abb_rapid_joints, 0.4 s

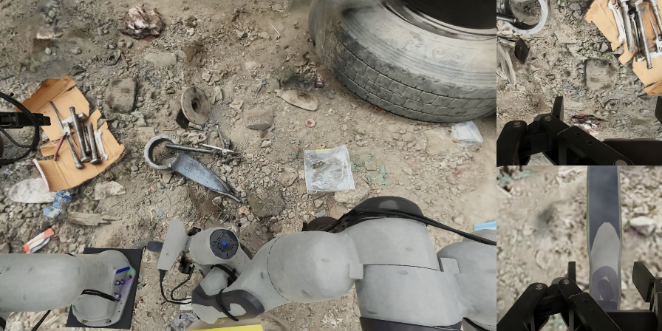R joints 77 45 11 -109 35 183 147, 72 237 41, -5 50 -86, 98 -13 -14, 59. L joints 2 -62 9 -161 4 127 3, 350 536 422, 47 -3 -88, -2 100 -4, 88. Camera 58 -2 944, 34 3 -94, 2 -100 -2
T_ROB_R: MoveAbsJ [77.4,44.8,10.9,-108.8,34.6,183.3,147.2], vmax, fine, tool0;
T_ROB_R: g_MoveTo 58.6;
T_ROB_L: MoveAbsJ [1.8,-62.3,8.8,-161.0,4.1,126.7,3.2], vmax, fine, tool0;
T_ROB_L: g_MoveTo 88.4;

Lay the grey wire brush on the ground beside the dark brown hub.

T_ROB_R: MoveAbsJ [78.8,47.7,10.0,-104.9,38.9,183.1,143.1], vmax, fine, tool0;
T_ROB_R: g_MoveTo 58.4;
